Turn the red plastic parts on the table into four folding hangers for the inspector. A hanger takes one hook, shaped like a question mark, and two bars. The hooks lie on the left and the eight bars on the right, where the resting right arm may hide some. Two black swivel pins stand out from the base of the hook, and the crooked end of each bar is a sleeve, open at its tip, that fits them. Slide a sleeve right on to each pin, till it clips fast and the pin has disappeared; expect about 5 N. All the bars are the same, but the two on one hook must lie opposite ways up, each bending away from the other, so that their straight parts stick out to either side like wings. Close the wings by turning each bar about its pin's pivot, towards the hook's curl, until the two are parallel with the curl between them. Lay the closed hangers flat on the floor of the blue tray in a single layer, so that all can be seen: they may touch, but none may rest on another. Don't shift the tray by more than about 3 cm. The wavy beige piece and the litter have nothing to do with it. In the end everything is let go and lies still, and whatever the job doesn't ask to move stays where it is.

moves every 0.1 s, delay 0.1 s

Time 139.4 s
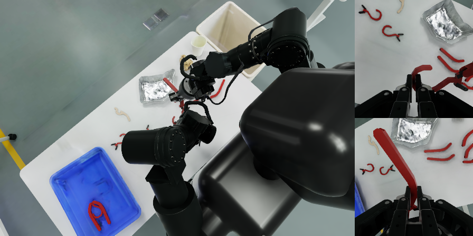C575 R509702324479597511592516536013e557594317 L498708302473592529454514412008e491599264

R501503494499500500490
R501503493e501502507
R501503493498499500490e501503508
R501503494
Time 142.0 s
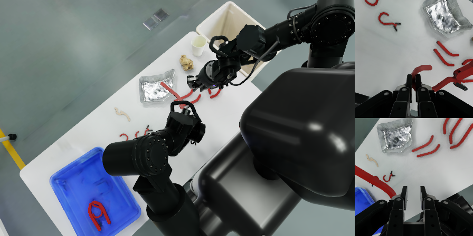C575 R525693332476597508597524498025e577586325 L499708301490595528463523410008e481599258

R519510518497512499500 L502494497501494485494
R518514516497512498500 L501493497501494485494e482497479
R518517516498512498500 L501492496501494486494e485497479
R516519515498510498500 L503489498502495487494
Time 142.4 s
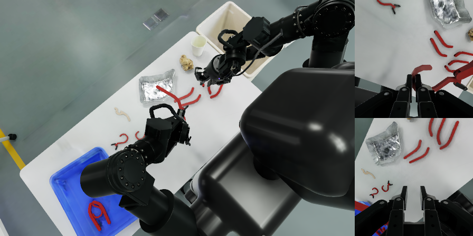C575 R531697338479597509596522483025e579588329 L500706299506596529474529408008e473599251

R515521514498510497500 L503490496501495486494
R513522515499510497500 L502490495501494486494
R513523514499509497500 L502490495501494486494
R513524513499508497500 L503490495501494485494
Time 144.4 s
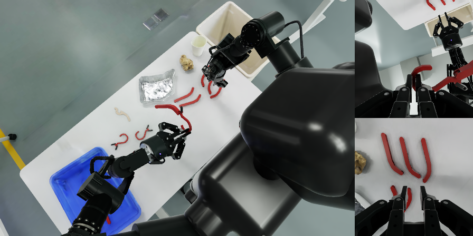C575 R546747361505599514574506433025e561628348 L511686289572549548540527412008e453613213

R504523504500506497500 L502492496500495486494
R502514502500503498500 L501497497500497492494
R502512502501504498500 L501498498500497491494
R501513502501505497500 L501495498501496489494
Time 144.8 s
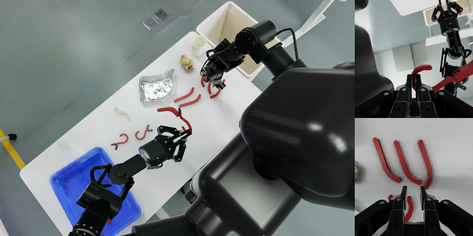C575 R547755363510598515569504428025e559636348 L513683287577537553549520415008e451616210

R501510501500503498500 L500498498500496492494e496514490
R501508500500503498500e503511502 L500498499500496492494e496516490
R502508501500504498500e504512502 L500500497499496490494
R502508502501504498500 L500499498499497491494
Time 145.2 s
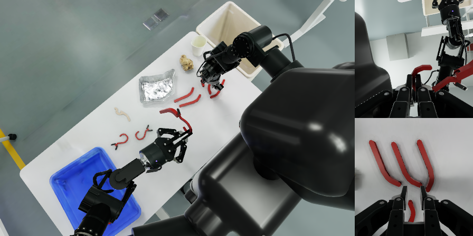C575 R546759364514598515564502424025e559641348 L514682287578525558556513418008e450621208

R502505501 L500500499500499495494
R500505499500502499500 L501500499500499495494e498512494
R501506501500504498500 L501499499500498493494e498515492
R501507501501504498500 L499502498499496492494
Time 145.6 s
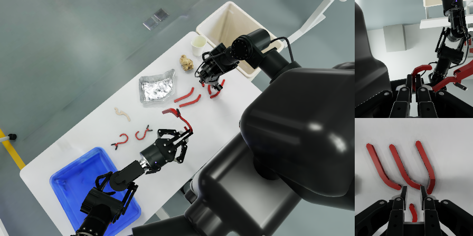C575 R547761365517597516562502421025e559644347 L514681287579519559558510419008e449625207

R501504500 L499501499499498495494
R501503500501503498500e503508501 L499501500499498496494
R501503501501506496500e502511500 L500500500500498495494e499512494
R502503500500505498500 L500500500500499496494e499511494
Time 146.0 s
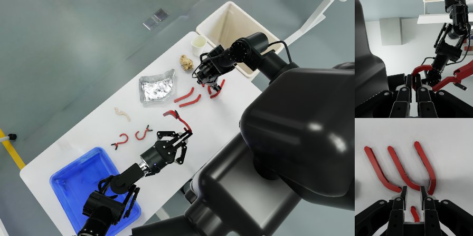C575 R547762365522596516556501417025e558647347 L515680287578512561561506421008e449628206

R500502500 L499504498
hold
hold
hold
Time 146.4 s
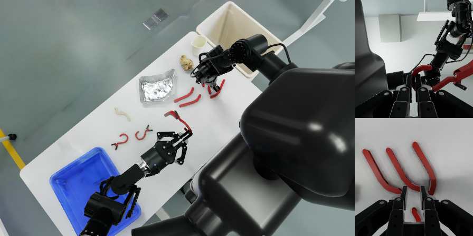C575 R547763365522596516555501417025e559649347 L514681286578511562562503421008e449630205

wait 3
R505504496500499500500
R509508492
R513512487500499499500
R514514486
R513514486
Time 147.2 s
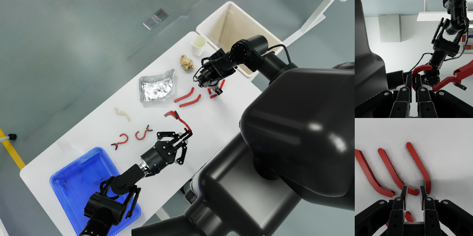C575 R551767361522596517556502417025e560651347 L514681286578511562562503421008e449630205

R512513488499499500500e509511504
R507508493e509507504
R507507495
R505508496
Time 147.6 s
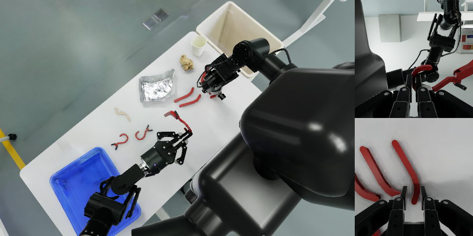C575 R554771357521596516557501418025e562654348 L514681286578511562562503421008e449630205

R504507497
R501506499
R500507500
R500507499
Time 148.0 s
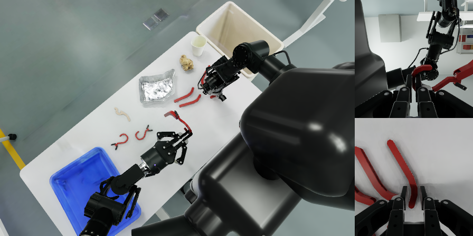C575 R555773357522596516557501418025e563656348 L514681286578511562562503421008e449630205

R500504499
R500504500
R500506500e506508501
R501506500e507508501
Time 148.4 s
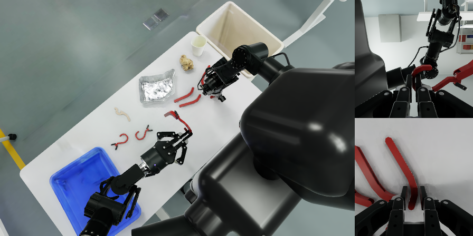C575 R554776357521596517558501418025e563659347 L514681286578511562562503421008e449630205

R502503499500500500474
R501501500501499500474
R500500500500500500487
R500500501500500500487
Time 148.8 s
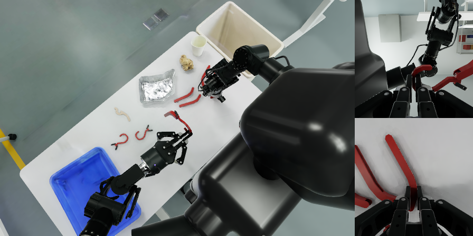C575 R555776356522596516557501418013e564660347 L514681286578511562562503421008e449630205

R500500501500500500487
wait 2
R500491500
R500481500
R498473502501502500490
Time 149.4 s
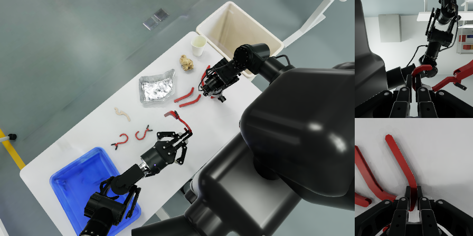C575 R555774356522596516558501418013e564658348 L514681286578511562562503421008e449630205

R497471502502505499490
R495472501503511499490 Le501508493
R493474500504515499490 L500501500e501509492
R493477500504517499490 L500505498
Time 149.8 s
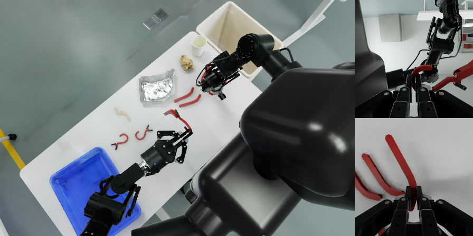C575 R554762356526595516545503411013e565649351 L514681286578511562562503422008e449631204

R493479499503518499490
R493480499503519499490 L501499501500500500494
R493482500503519499490e489486495
R493483499502519499490e486484493
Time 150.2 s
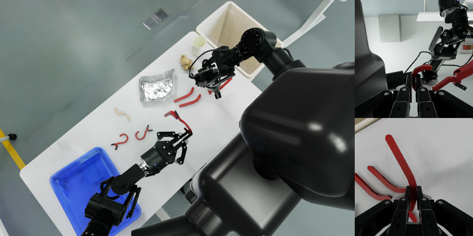C575 R551755354533594510517505402013e565645351 L514681286578511562562503422008e449633203

R489482501503517500490 L500501501e501508495
R491483499502518500490 Le501509495
R492484498502518501490 L500504499
R492484499501518502490e491482494 L500501500500500499494
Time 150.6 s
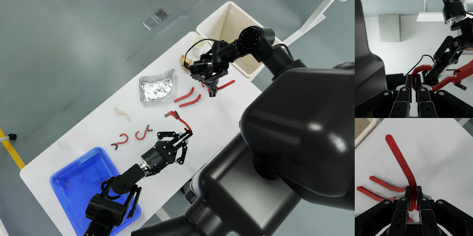C575 R547748354534594504490508401013e562640350 L515682286578512562562502422008e449634202

R492484498500519502490e488480492
R489483500502518502490
R490484499501518502490 L501499502
R491485498500518503490 L501501501
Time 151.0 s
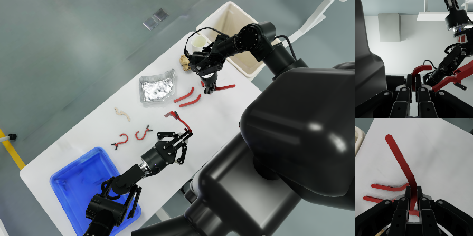C575 R544742352532595494462507408013e560633348 L515682286578511562562502422008e449635202

R492485499499518504490 Le501507496
R492484498499518504490 Le501507496
R492484498499518505490e502481498 L500503499
R491484497498518506490
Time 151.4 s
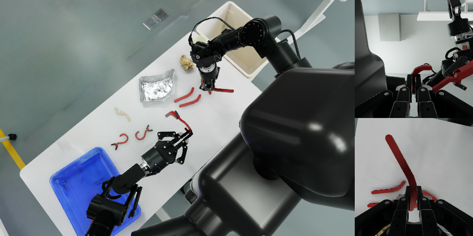C575 R541736351524596485440503420013e562628348 L515682287578511562562501422008e449636201

R491483496498518506490 L500500502
R491484496497517506490 L500500501500500499494
R491484496497517507490
R490483496497518508490 L501500500
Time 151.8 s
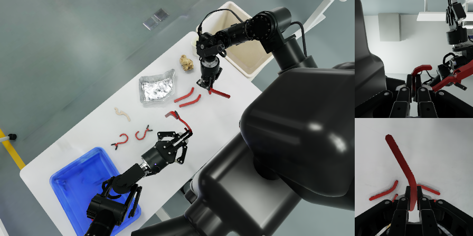C575 R537730349510597476422493438013e565621349 L515682287578511562562501422008e449637201

R491483495496517508490 L501500501
R490483495495516508490 L501501501
R490483495495516509490 Le501506496
R489482495495516510490 Le501506496
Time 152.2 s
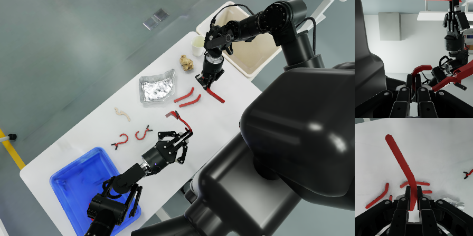C575 R533723347492595470411480460013e573616350 L515682287578510562562501422008e449637201

R489482493494516511490 L500503499
R488482493493515511490 L500502499
R489481492492515511490 L500500501
R488481492492514512490e530499506
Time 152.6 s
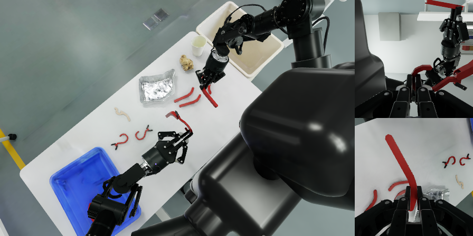C575 R528715344468588465409461486013e584613352 L515683287578510562562501422008e449638201

R487480492492513513490e530502505
R487480492490513513490 L500502500
R487481491490512513490
R487482490489511513490
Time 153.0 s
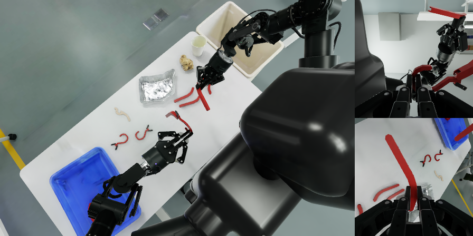C575 R523707341446575462417444508013e594613354 L515683287578510562562501422008e449639201

R488481490488510513490 L500501500499500499494
R488481490487509512490
R488481489486509512490 L501501500
R488483489486507512490
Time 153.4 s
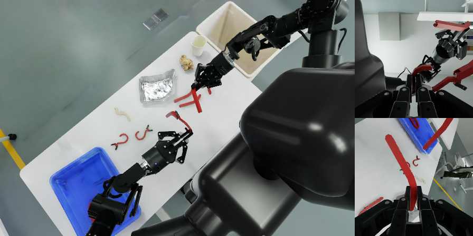C575 R517699337428556459431433529013e600617355 L515683287578510562562500422008e449639201

R489484490485506511490 Le501505497
R489484490484505510490 Le501506497
R489484491484505510490 L500502499
R489486491483504509490 L500501500
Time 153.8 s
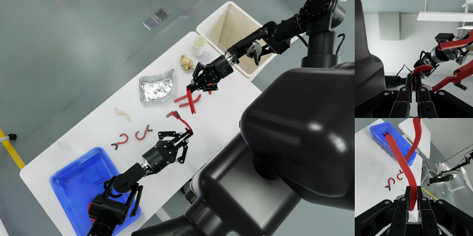C575 R512692333417533455446432549013e601623357 L515684287578510562562499422008e449640200

R490487490482503508490
R490488490482502507490 L500500501
R490488490482501506490
R490488491481501505490e497523503
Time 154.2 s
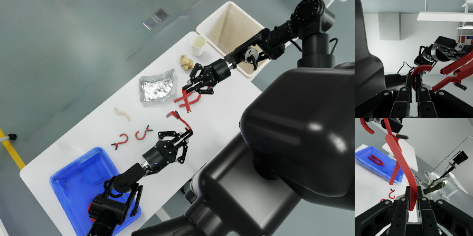C575 R509687329413514452454440566013e598629359 L515683287578510562562500422008e449640200

R491489491481500505490e498524503 L501501500
R493491492481500503490
R493492491480500502490
R493491491481499502490 L500501501
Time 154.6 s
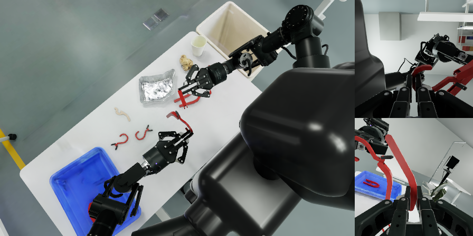C575 R505682326413492452458461582013e597639359 L516684287578510562562499422008e449641200

R493492492481498501490
R494493494480498499490
R495494494480498498490 L500501501500500499494
R495494493481498498490
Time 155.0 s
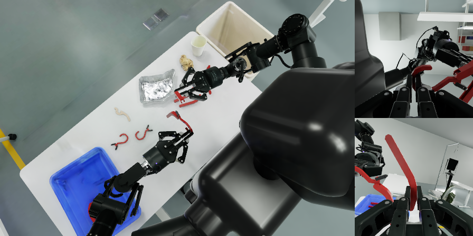C575 R502679323414479453455486588013e598648359 L515684287578510562562499422008e449641201

R495494493481497498490e500518497
R495494493481497497490
R495495495481497495490
R496494493482496494490
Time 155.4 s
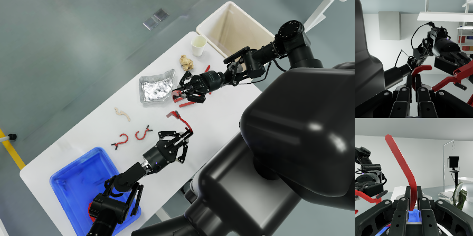C575 R499677320415471457452513587013e598654358 L516684288578510562562499422008e449641201

R496494493483496494490e510518495 L500501500
R496494494483495494490e512520494
R497497498481496493490 L500501500499500499494
R497497496483496492490
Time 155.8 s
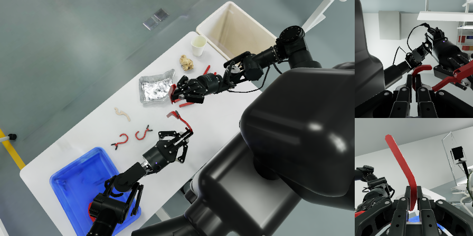C575 R498675318414468459449540576013e600659356 L516684288578509562562498422008e449642201

R498496494485495492490
R499496496491497495490
R498497498491497494490e507507497 L500501500
R497497497486495491490e508508496
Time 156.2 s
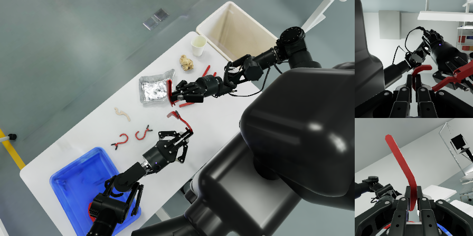C575 R497674315414470459449555566013e601660356 L516684288578509562562498422008e449642201

R499499498487495492490 L501501500
R500499497490495493490 Le501505497
R500499499495498496490
R500498500e503503499
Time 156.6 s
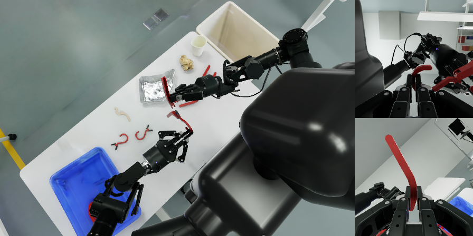C575 R497673314413473458452571552013e603661355 L516685288578509562562498422008e449642201

hold
hold
R501501499499500499490
R501501497498499499490 L500500500
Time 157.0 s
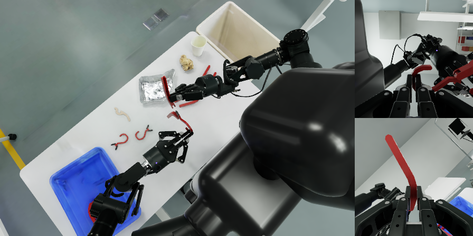C575 R497673314413473458452571552013e603662355 L516685288578509562562498422008e449643200

R501502498
hold
hold
hold
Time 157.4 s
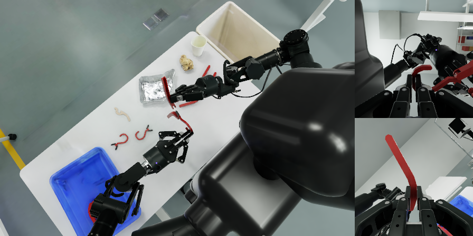C575 R497673313414473458452572551013e603662355 L516685288578509562562498422008e449643200

hold
R501501499
R501501498
R502501497502500500490
R502501496
R503501497e507507496
R503502496e508510495
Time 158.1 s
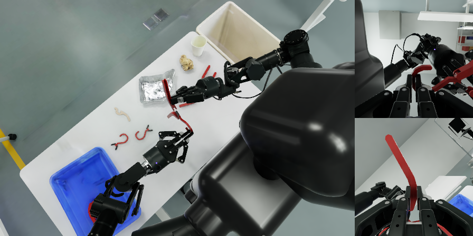C575 R498674312414473457452571552013e604662355 L516685288578509562562498422008e449643200

R503503497
R503503496
R503502496
R502502497
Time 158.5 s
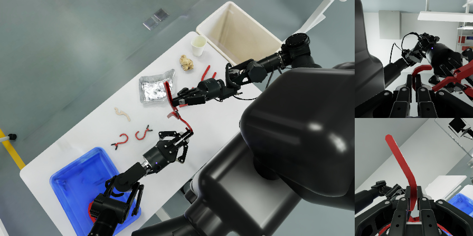C575 R499675310414473457453571552013e606665353 L516685288578509562562498422008e449643200

R503503496
R503503495e506509495
R503502496e507509494
R503502497
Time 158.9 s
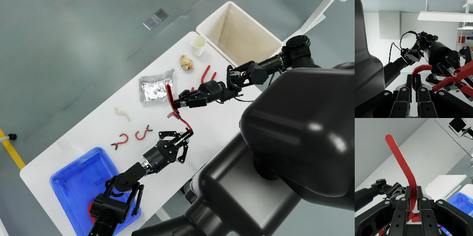C575 R500676309414473457453571552013e607667352 L516685288578509562562498422008e449643200

R503503496
R503502496
R503502495
R504503495
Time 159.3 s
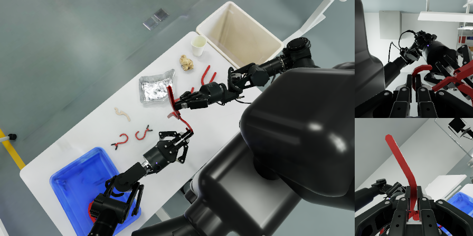C575 R501677308413473458453571552013e608668351 L516685287578509561562498421008e449643200

R504503494
R504503494e506507495
R504503495e507507494
R504503495
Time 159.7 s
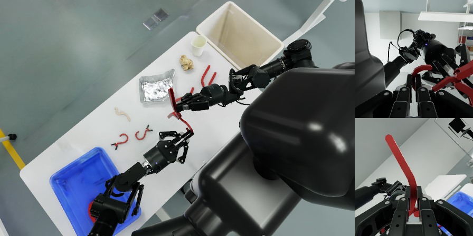C575 R502678306413473458453571552013e610669350 L516685287579509561561498421008e449643200

R502502496 L498499502
R502501496 L498499502
R502501496 L498499502
R502501496 L498499502
R502501496 L498499502
R502501496 L498499502
R502501496 L498499502
R500500499500499499514 L498499502
R498499502500499499514 L498499502
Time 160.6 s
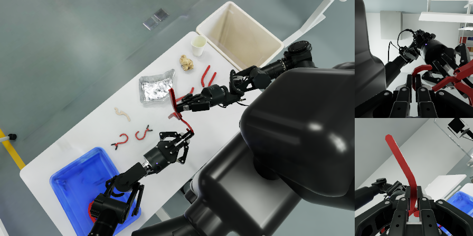C575 R502678306413473458453572552014e610670350 L516685287579510561561497421008e449643200

R503500504500499500527 L498498502
R507501506500500501519
R503505510496500496528
R497507514491500492520
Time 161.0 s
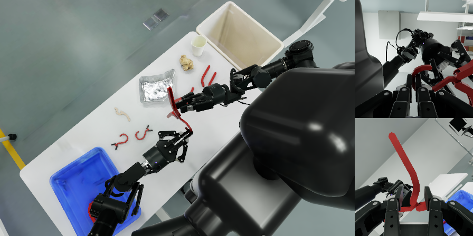C575 R504678307413474457453573550044e611669350 L515685288578509562562498422008e449643200

R491508516488500491530e502506496
R487509517487499490521e499509495
R485510514485499489520
R484508512485499489511
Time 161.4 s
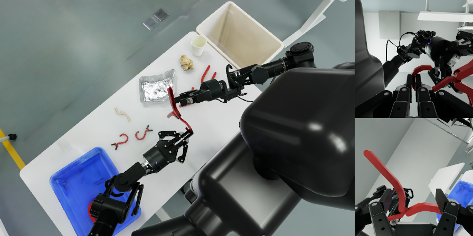C575 R500683314410480461467589531081e610671349 L516685288578509562562498422008e449643200

R484504505486499489506
R483502500486499489500
R484499493485498489500e493510495
R486497490486498489500e494512493
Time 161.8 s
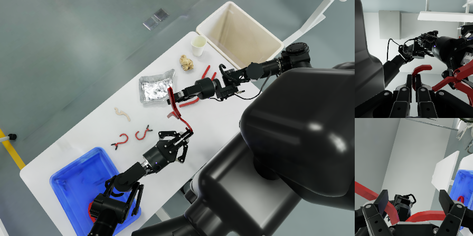C575 R493684315408488463483598510086e607673349 L516685288578509562562498422008e449643200

R492497488485498489500
R497498488485498490500
R506497485492499495500
R513497481e514511488
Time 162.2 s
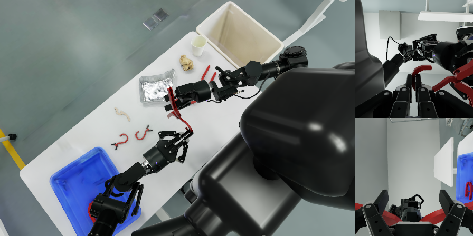C575 R492683309407493463496599490086e608676347 L516685288578509562562498422008e449643200

R518500477e519514484
R521499473
R521498473
R519500475
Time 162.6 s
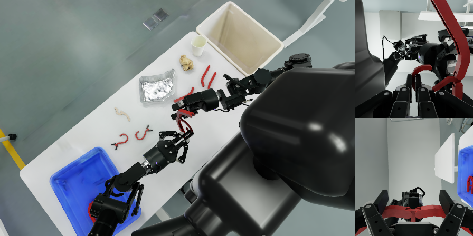C575 R499682300407493464496599491086e613679342 L516684287579509561562498421008e449643200

R514500482
R511500486e511506489
R510500488e510506489
R509499489
